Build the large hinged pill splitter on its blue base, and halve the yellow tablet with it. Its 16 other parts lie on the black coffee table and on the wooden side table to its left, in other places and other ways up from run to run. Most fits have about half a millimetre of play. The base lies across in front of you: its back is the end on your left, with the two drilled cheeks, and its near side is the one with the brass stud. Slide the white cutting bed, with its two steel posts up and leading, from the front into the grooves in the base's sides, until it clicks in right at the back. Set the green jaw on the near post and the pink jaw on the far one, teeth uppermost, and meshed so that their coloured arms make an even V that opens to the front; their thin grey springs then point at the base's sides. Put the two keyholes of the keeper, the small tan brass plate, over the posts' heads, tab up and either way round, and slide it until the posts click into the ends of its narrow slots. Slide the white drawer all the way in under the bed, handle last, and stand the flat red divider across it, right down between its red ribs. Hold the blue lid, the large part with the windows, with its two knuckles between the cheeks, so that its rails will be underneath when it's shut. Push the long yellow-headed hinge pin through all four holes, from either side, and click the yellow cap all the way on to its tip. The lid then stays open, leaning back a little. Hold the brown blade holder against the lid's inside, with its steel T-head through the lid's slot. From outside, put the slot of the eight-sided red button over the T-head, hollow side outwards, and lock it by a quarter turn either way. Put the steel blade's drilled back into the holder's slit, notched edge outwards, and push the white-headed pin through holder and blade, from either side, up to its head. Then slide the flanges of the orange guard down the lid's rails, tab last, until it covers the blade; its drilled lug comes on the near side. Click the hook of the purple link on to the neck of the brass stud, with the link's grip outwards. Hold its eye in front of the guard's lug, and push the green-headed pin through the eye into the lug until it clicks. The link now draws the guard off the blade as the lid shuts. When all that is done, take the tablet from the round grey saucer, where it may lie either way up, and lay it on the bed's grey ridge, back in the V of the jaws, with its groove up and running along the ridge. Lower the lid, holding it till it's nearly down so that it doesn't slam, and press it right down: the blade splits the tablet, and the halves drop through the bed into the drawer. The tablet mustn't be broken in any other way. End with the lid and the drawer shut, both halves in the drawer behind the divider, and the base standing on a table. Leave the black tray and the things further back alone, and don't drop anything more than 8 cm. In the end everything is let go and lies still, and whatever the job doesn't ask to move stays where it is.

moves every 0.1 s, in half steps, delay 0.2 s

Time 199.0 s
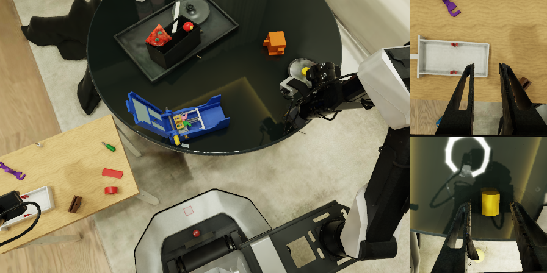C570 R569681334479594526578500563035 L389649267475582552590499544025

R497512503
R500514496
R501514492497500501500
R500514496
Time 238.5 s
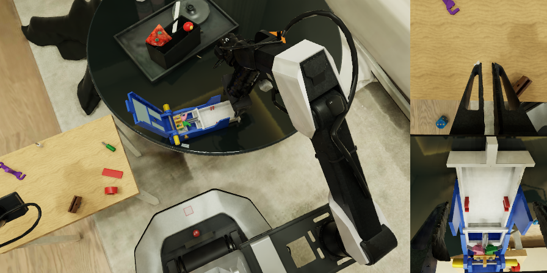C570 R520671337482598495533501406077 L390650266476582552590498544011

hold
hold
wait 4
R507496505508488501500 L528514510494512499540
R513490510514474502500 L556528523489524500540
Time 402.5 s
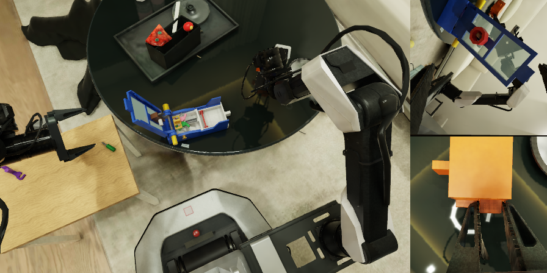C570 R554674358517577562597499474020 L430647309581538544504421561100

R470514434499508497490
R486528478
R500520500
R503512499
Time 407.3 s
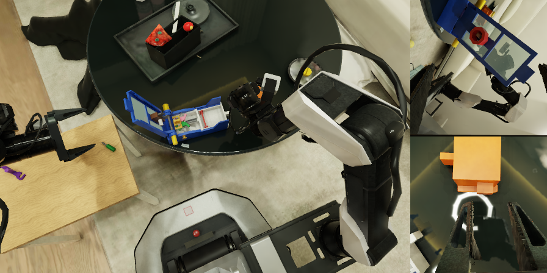C570 R545671337521575563595499469031 L430647309581538544504421561100

hold
R493496516497512512540
R486494531492524523540
R481484548489540535532
R481480557486552542513
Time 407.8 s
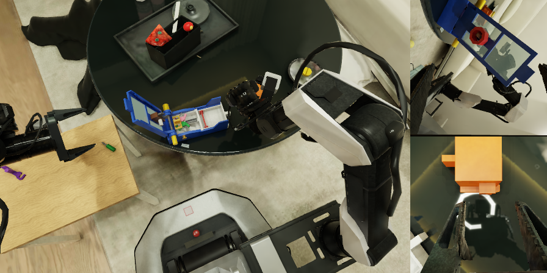C570 R543669339519578560592507462064 L430647309581538544504421561100

R485476554484558541500
R490478548483560538500
R496484538480560535500
R503488532481560533500
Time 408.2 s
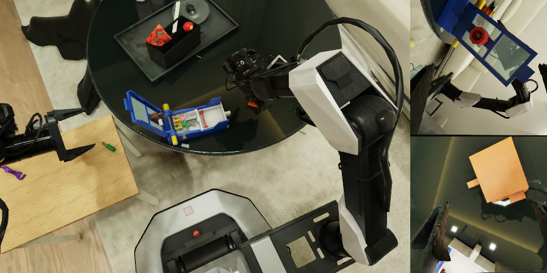C570 R540665347516588545568523430077 L430647309581538544504421561100

R508496526480562530500
R512502518477564527500
R515512511476566524500
R516520507475566522500
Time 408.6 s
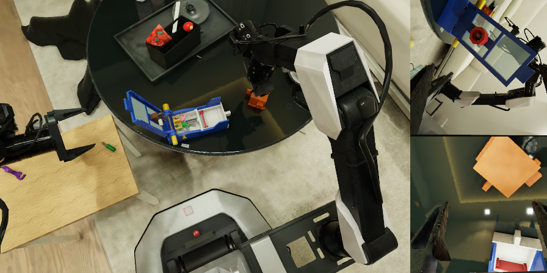C570 R540662352510596526523523406077 L430647309581538544504421561100

R517530501475562517500
R518540499476560515500
R512544499485534509500
R509544500492512503500
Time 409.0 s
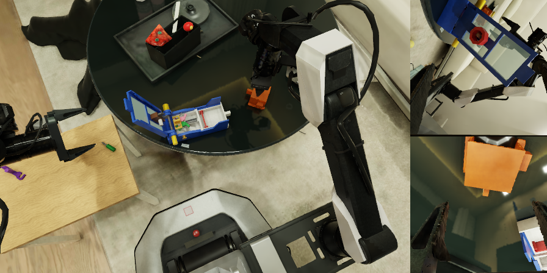C570 R543665353503600507474508404077 L430647309581538544504421561100

R502526496
R500510496
R499504497
hold
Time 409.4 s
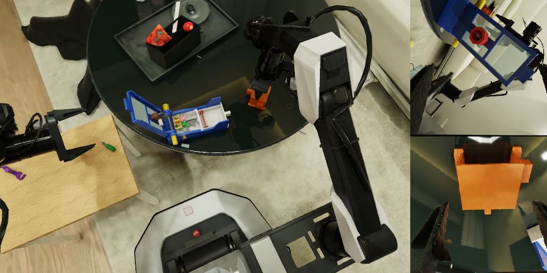C570 R545671353501600501463501407077 L430647309581538544504421561100

hold
hold
hold
hold
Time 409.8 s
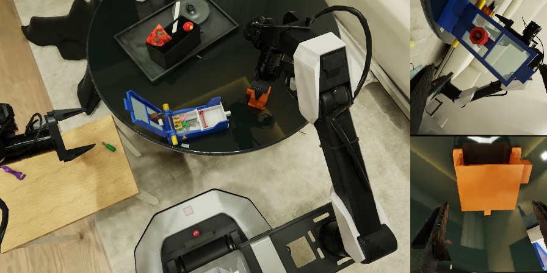C570 R544671352501600501463501407077 L430647309581538544504421561100

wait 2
R499516502
R497528501500498500500
R498530499
R498520499497498501500
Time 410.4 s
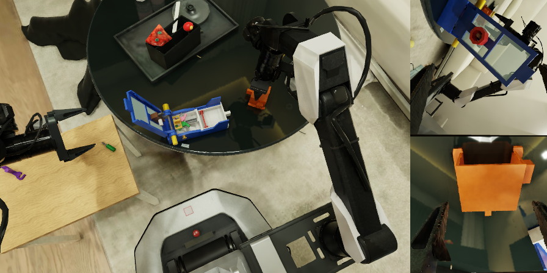C570 R544673353500600502463502407077 L430647309581538544504421561100

R498518499
R497518501
R497518501
R498518499499498502500
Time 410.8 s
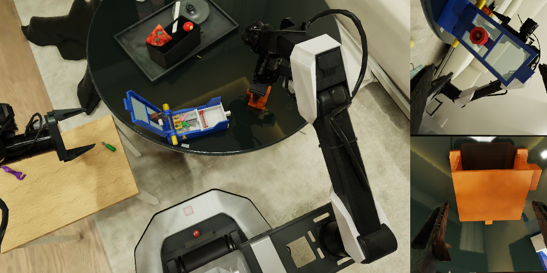C570 R544677353500600501463501407077 L430647309581538544504421561100

R498518499
R501516498
R500510500
R501506498
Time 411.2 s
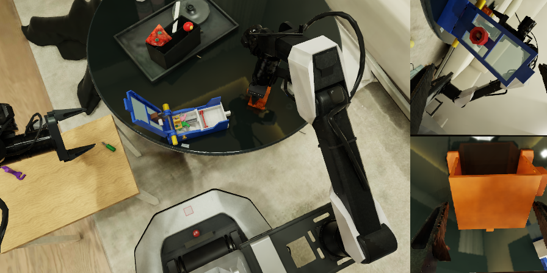C570 R543680353499600501464500407077 L430647309581538544504421561100

hold
hold
R500500500498498499470
R500500500498498499470
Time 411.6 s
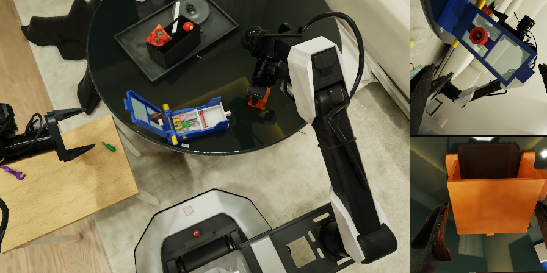C570 R543681353499600501464500407077 L430647309581538544504421561100

R499502502500498500482
R500502500500498500488
R501500498500500500488
R500500500500500500488
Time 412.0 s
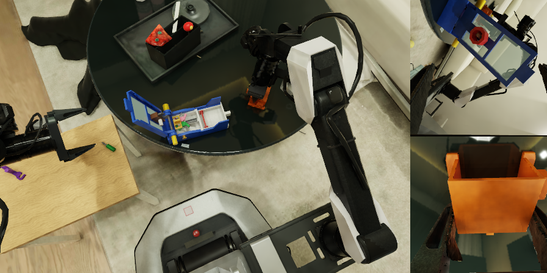C570 R543680353499600500465500406060 L430647309581538544504421561100

hold
hold
hold
hold
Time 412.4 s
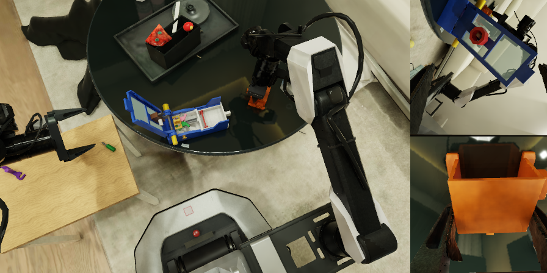C570 R543680353499600500465500406060 L430647309581538544504421561100

R500484500
R499468502
R477442492503498508490
R455422484505496518490
R427400472507492529490
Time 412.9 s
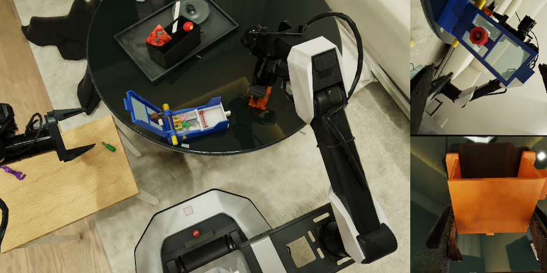C570 R543678352498600499465498406060 L430647309581538544504421561100

R409390468510490537490
R400392464513488541490
R394394462512486542490
R392398457511484544490
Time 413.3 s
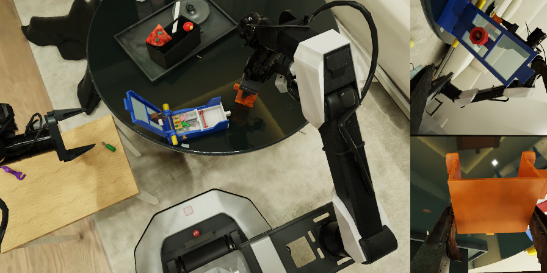C570 R528662347477597501471494405060 L430647309581538544504421561100

R392402457510484546490
R394406453508482545490
R392408452508478545490
R390412451508476547490
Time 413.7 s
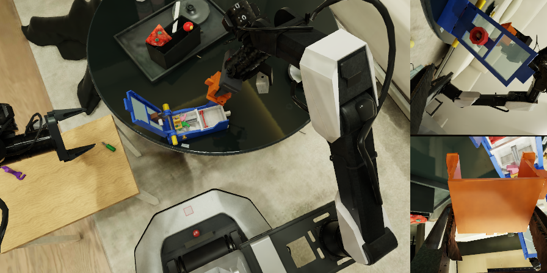C570 R506644339447585502483492402060 L430647309581538544504421561100

R389414449506476546490
R388422446506472546490
R385426443505468548490
R388434442504468545490
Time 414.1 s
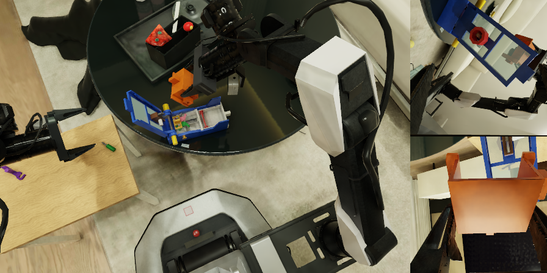C570 R481626328420560492505493400060 L430647309581538544504421561100

R393442441505466544490
R422476459503478528490
R452506479501490512490
R480508491
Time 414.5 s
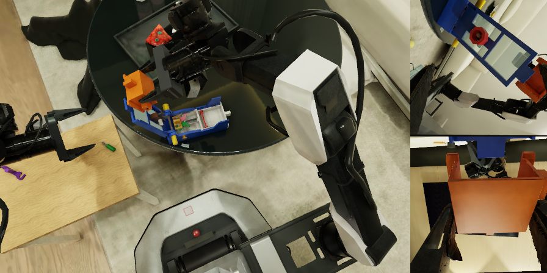C570 R463615319410537477525499403060 L430647309581538544504421561100

R494500499
R498494499
R500488500
R500488500
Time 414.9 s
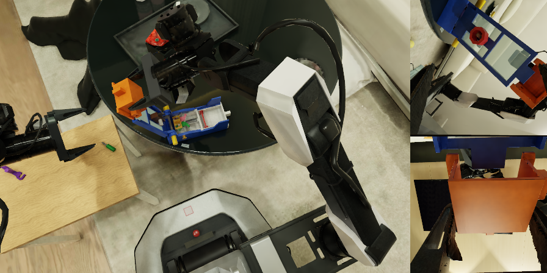C570 R458619317410535473528499404060 L430647309581538544504421561100

R501490498
R501492498
R501494498
hold
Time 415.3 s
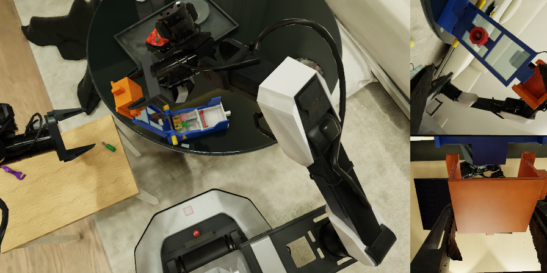C570 R458617317410535474528499404060 L430647309581538544504421561100

hold
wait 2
R505502504
R508502506501502503490
R510506507
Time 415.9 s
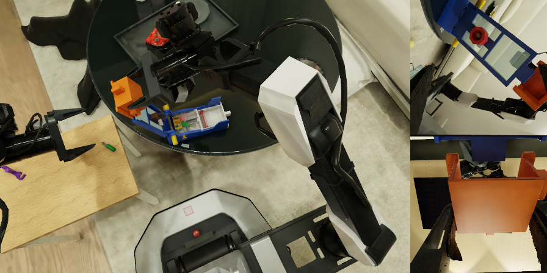C570 R458617317410535474528499404060 L430647309581538544504421561100

R511510505
R509510504499502502490
R507512503
R502516501
